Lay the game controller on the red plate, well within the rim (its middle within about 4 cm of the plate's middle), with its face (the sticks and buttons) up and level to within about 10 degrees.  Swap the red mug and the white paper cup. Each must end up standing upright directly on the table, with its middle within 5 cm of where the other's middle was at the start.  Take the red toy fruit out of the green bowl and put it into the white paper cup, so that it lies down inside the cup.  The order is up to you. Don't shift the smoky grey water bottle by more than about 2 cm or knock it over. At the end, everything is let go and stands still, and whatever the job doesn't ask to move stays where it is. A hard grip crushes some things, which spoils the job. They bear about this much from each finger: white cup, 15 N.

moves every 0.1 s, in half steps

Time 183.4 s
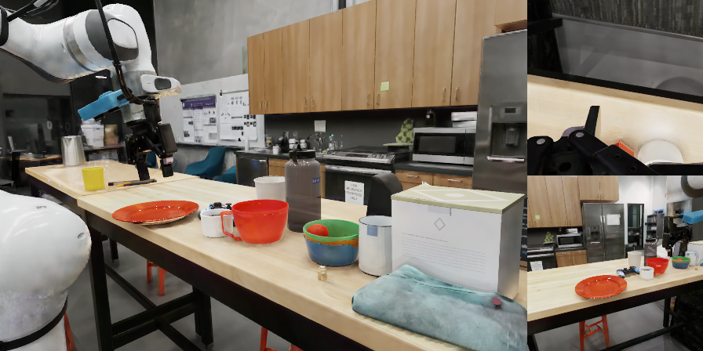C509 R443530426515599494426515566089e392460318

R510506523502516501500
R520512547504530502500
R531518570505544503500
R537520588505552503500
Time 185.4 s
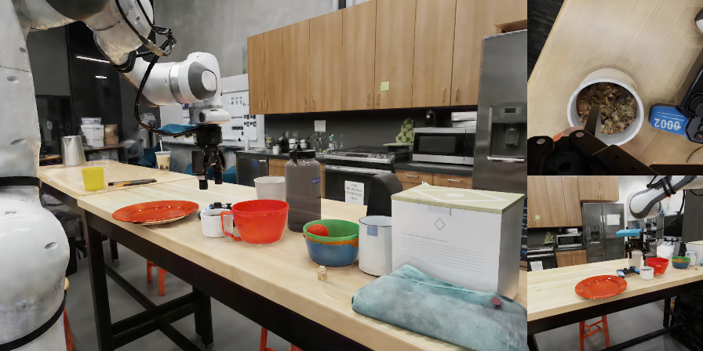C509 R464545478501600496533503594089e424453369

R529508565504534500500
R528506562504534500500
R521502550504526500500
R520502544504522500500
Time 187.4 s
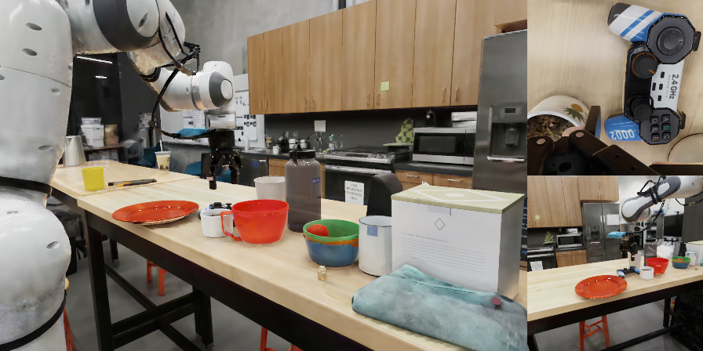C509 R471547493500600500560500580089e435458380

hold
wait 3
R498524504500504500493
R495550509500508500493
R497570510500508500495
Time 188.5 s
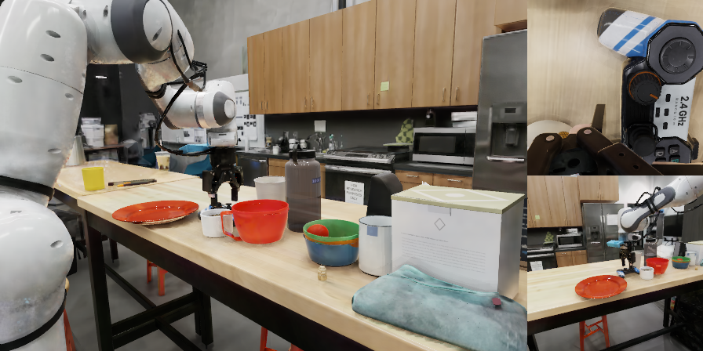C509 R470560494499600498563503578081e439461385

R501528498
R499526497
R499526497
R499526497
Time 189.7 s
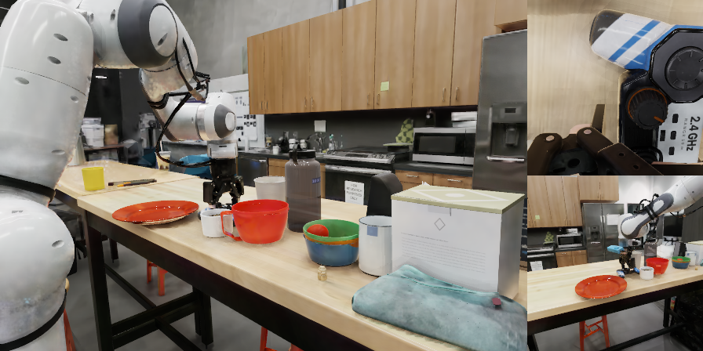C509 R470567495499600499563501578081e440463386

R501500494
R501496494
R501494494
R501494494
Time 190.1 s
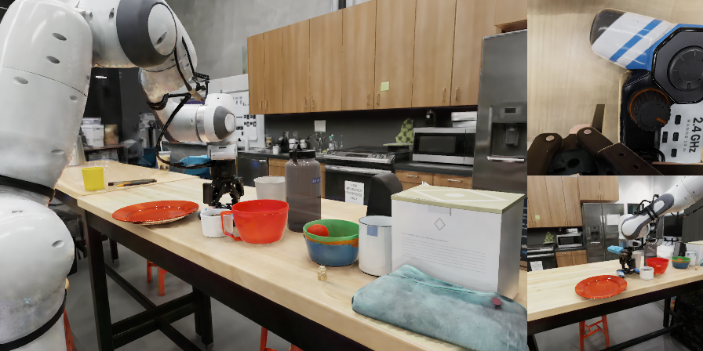C509 R470568495500600500563501578081e440462386

R500494496
R499498497
hold
hold
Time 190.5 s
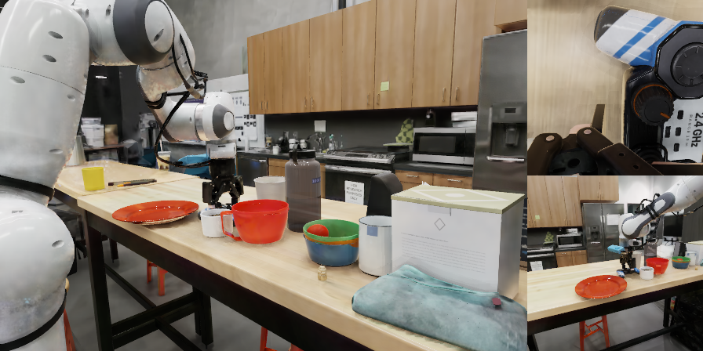C509 R470567494500600500563500578081e439462385

hold
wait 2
R501500503502500501460
R501500503502500501460
R502502501500500500460
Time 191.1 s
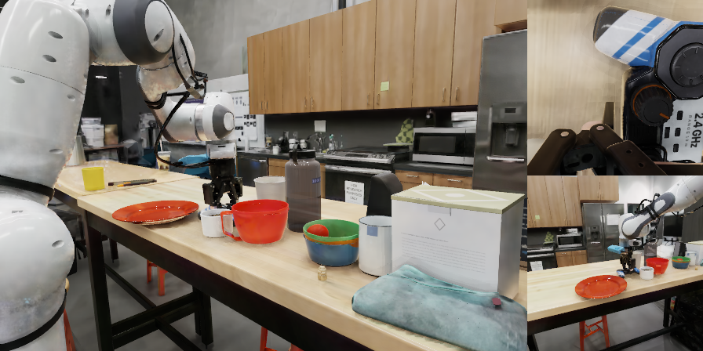C509 R470567494500600500563500578064e439462385

R500502500500500500460
R500502500499500502460
R500502500499500502460
R500502500499500502460
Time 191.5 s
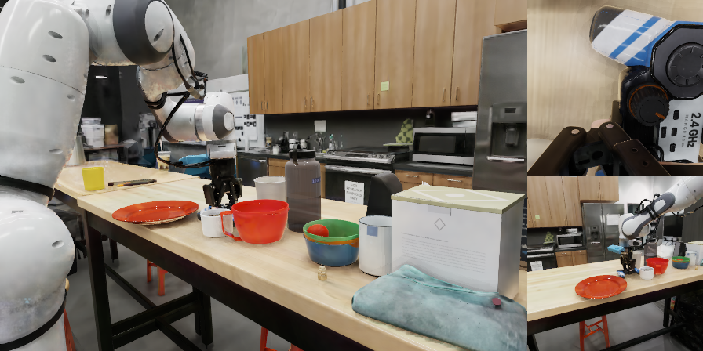C509 R470567494500600500563500578058e439462385

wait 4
R495458502
R489412503499496502490
R459410513500486500490
R432414521500476500490
R419438521500472500490
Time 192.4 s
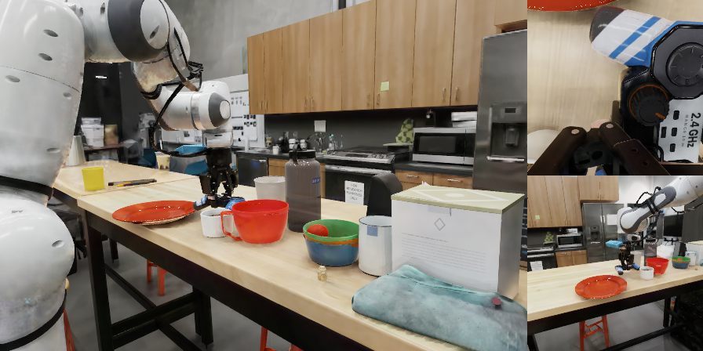C509 R466559496500600500560500580058e437461384

R408462524500468500490
R406474525499466502490
R405480526499464502490
R431482520498472499490
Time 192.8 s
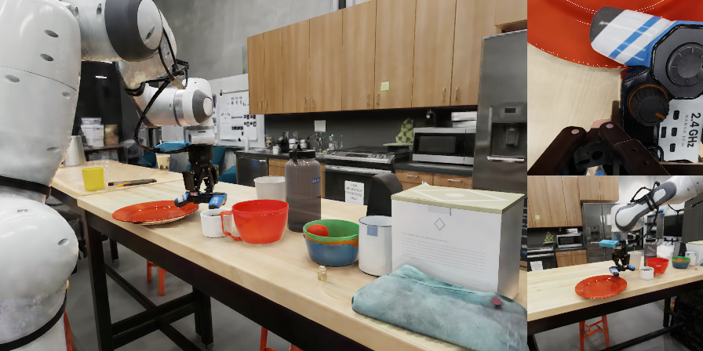C509 R452557500500600500548500588058e434460385

R430482522498472499490
R428484525498468499490
R418484531498464499490
R436484527499472497490
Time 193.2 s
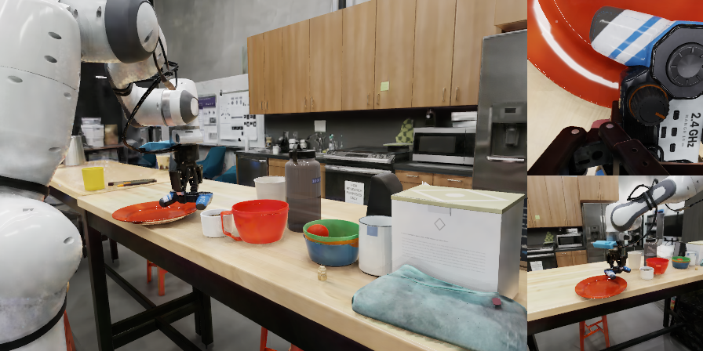C509 R441557502499600500537500593058e432460386

R434484531499470497490
R430486533499468497490
R419486538499464497490
R438486533499472497490
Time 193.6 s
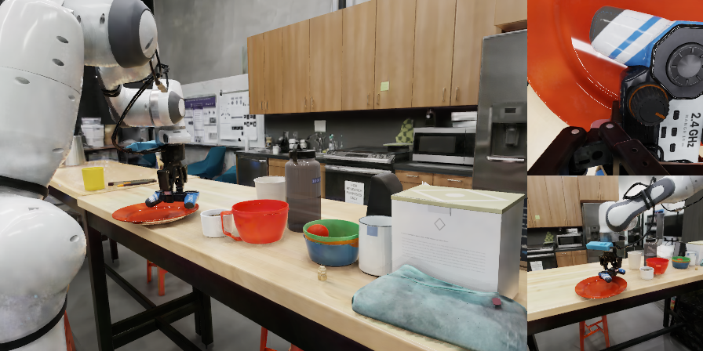C509 R430557505499600501525499597058e431461388

R433486532498470499490
R433486532498468499490
R429486535499466497490
R446488530499474497490
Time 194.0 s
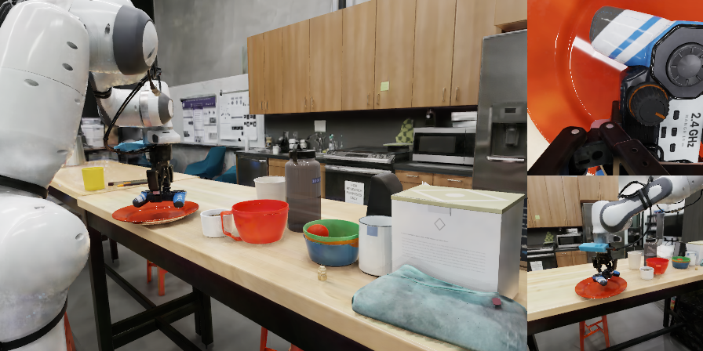C509 R420557508499600501513499599058e430463391

R460504524499480497490
R475514521499484497490
R483522518499486497490
R488522519499488497490
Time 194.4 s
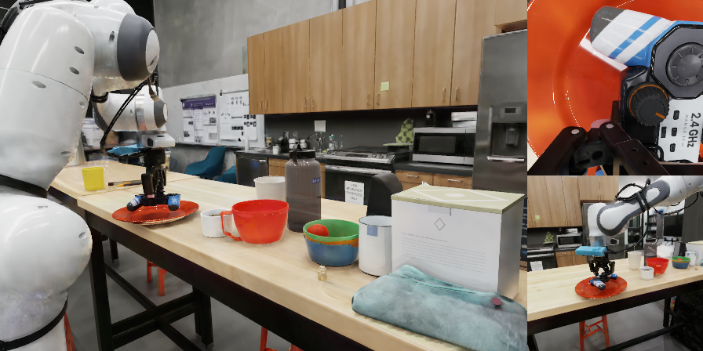C509 R416560509499600499508501600058e430465394

R491518520501490498490
R493514521504492497490
R495510522504494497490
R496508520504494497490
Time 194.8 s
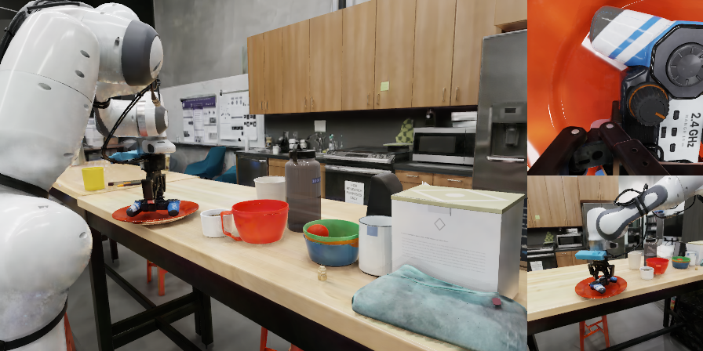C509 R416564509498600498507502600058e430466396

R497508519505494496490
R497506519506494497490
R497502519506494497490
R496500516505494496490
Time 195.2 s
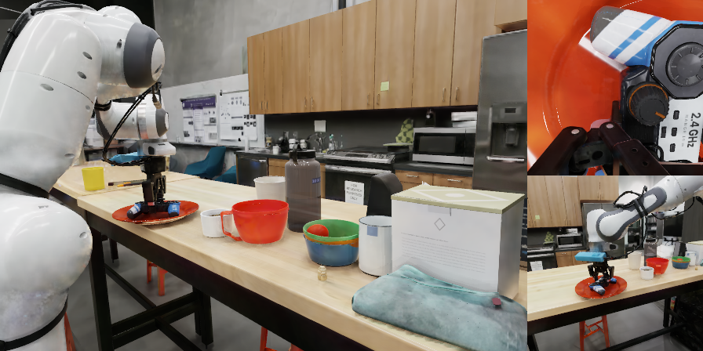C509 R416565510498600498506502600058e431467396

R497500514505494496520
R498500512505494496520
R498500512504496497520
R498498512504496497513
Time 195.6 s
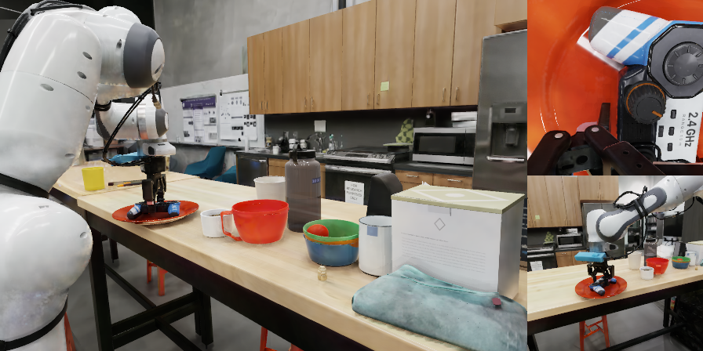C509 R416565511499600499506501600076e431467396

R497498510
R498498508
R500498504
R501498503
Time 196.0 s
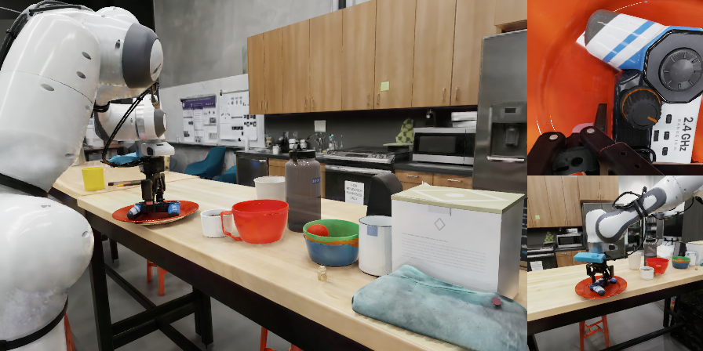C509 R415566511500600500504500600078e430467397

R503498504
hold
hold
hold
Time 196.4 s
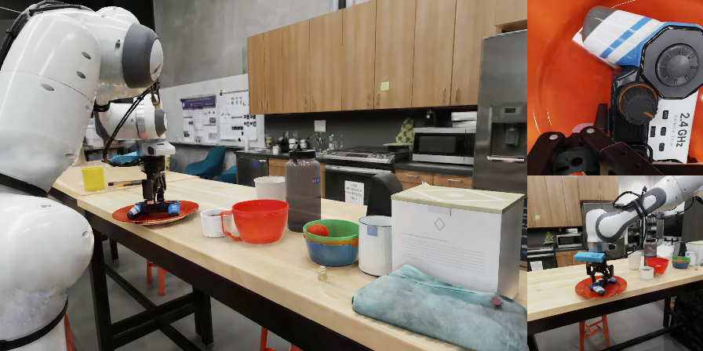C509 R416565512500600500504500600078e430467397

hold
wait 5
R499452497
R499408497
R520396479496490498500
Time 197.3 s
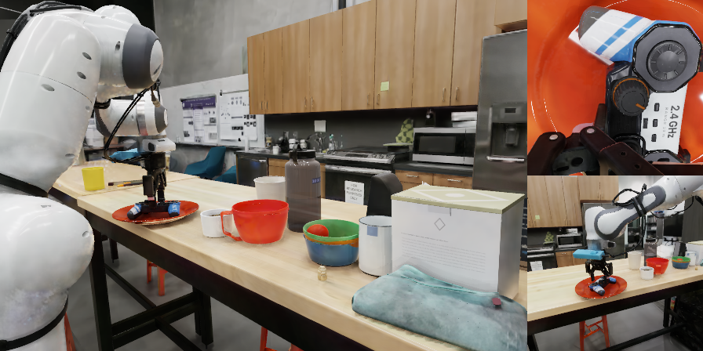C509 R416561513500600501504499600078e430467396

R539402457496480498500
R541428449496480500500
R555456434494476499460
R564476425491472500460
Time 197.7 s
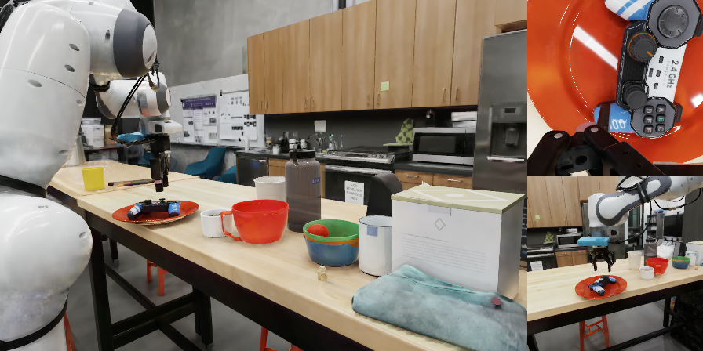C509 R423549510502600500492500600070e429463391

R566490417491468500460
R572492411491466500467
R574490408492466498476
R569488408493468496486
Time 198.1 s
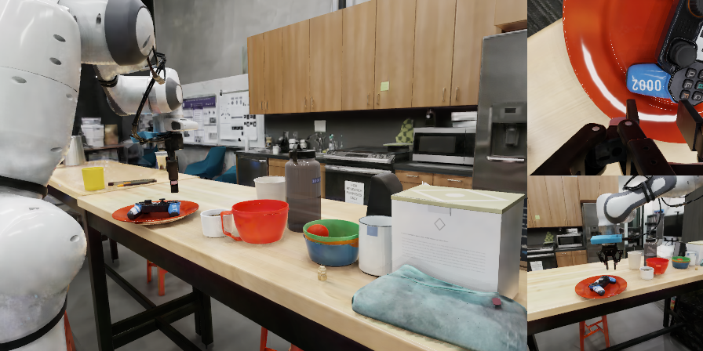C509 R433549504502600498477503597037e430461387

R570486406493466496495
R570486406493466496500
R567486407494468499500
R570488406494468499500
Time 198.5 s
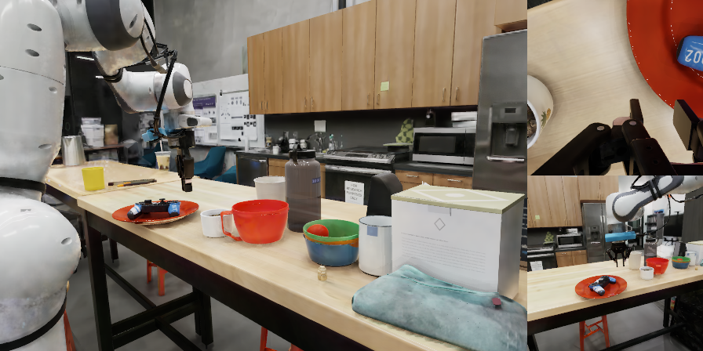C509 R445547494504600496458506591032e428457380

R572488407494466499500
R568488409495468497500
R568488409495466497500
R568488409495466497500
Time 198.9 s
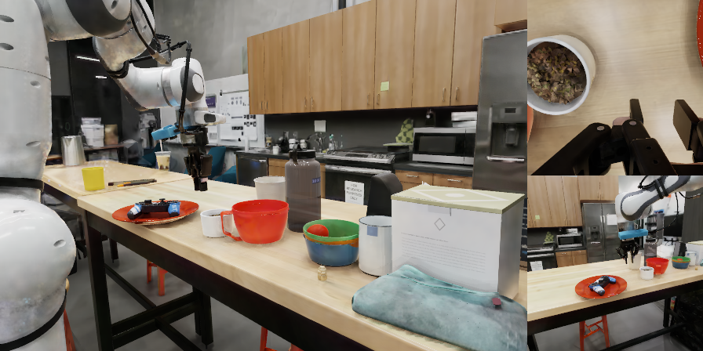C509 R457545485506600494442509581032e426454374

R566490413495468497500
R566490413495468497500
R565492416495468497500
R560492421496468498500
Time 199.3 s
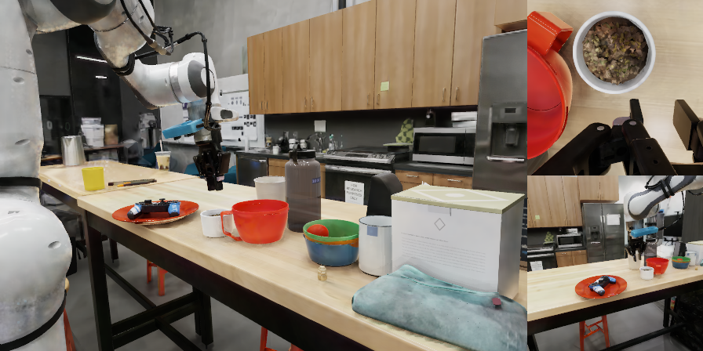C509 R468543476509599492429512570032e424453369

R543494437498476499500
R535494442498480499500
R529496450501484498500
R527498453501486498500
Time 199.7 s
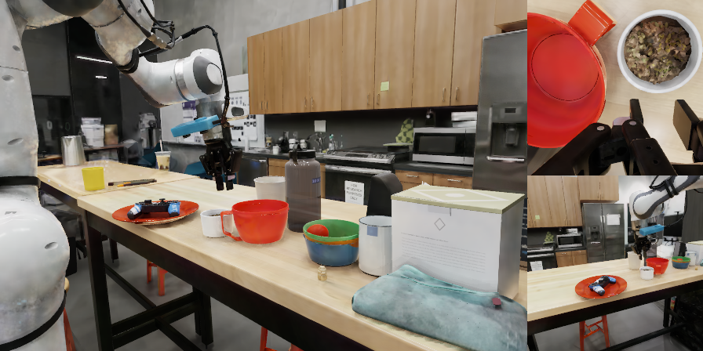C509 R474542470510599491423513562032e423452367

R525498457501488498500
R522500462501490498500
R518500466501490498500
R516500470503492499500
